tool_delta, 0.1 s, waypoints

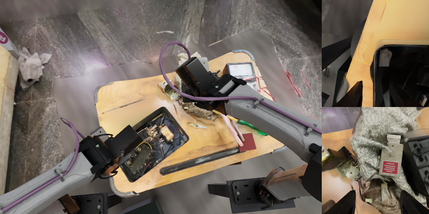R 110 676 300, -4 87 49, 100 1 7, 46. L -152 732 81, -9 99 14, 79 -1 62, 28. Camera 798, 0 95 33, 100 0 0

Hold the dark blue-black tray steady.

R462482474508498485505 L499497514501501501501
